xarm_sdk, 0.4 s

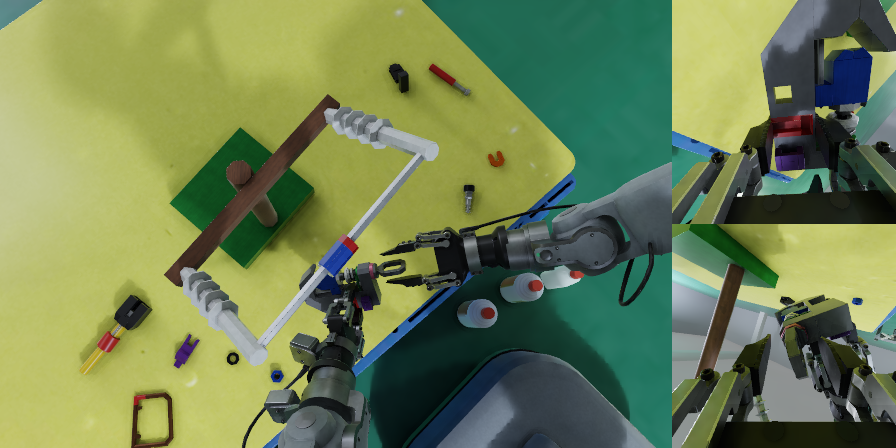R 469 -32 138, 53 78 -32, -84 44 -30, 46. L 473 38 94, 35 -61 -71, 74 -28 61, 34. Camera 463 91 957, 14 -13 -98, -67 -74 0
right.set_servo_cartesian([469.4, -31.5, 137.8, -136.9, 63.6, -77.7])
right.set_gripper_position(389)
left.set_servo_cartesian([473.1, 38.2, 93.5, 139.3, 20.7, 52.5])
left.set_gripper_position(289)

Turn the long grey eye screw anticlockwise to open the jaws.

right.set_servo_cartesian([471.0, -29.1, 141.7, -235.3, 56.2, -184.0])
right.set_gripper_position(392)
left.set_servo_cartesian([473.1, 38.2, 93.5, 139.2, 20.7, 52.5])
left.set_gripper_position(2)
